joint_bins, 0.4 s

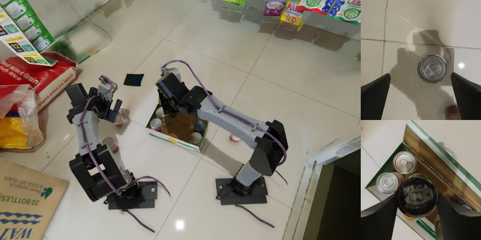R joints 49 90 83 -42 19 25, 296 47 206, 66 25 -71, 31 -95 -5, 53. L joints 27 76 57 -32 29 48, 327 328 147, 71 -19 -68, -43 -88 -20, 83. Camera -158 19 900, 48 0 -88, -3 -100 -2

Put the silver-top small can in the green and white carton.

129 128 121 135 129 129 113 129 128 121 137 128 124 241
